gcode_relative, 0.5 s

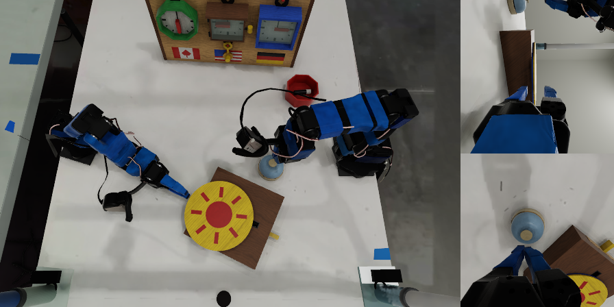R -60 -133 86, -3 12 -99, -96 -29 0, 0. L -128 62 59, -46 -89 -1, -1 0 100, 26. Camera -258 -45 623, 37 2 -93, 7 -100 0

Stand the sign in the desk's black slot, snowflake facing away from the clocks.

T1 G91 G1 X0.9 Y-0.7 Z-1.1 A0.0 B0.0 C0.1 S0.0
T2 G91 G1 X-5.4 Y-18.6 Z0.4 A-1.0 B0.5 C0.6 S25.6
